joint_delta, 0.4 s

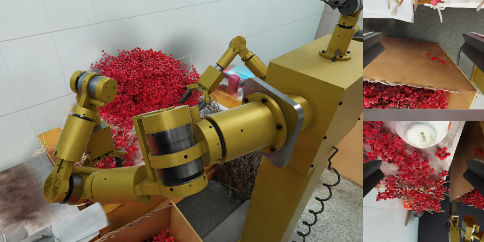R joints -53 87 85 -91 44 98 133, 455 29 123, 12 71 -69, -99 11 -5, 91. L joints 34 49 -62 -113 -77 135 -69, 350 490 88, -1 0 -100, 1 -100 -1, 90. Camera -253 667 767, 61 -52 -60, -65 -76 0

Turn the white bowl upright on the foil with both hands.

R419498500554535357447500
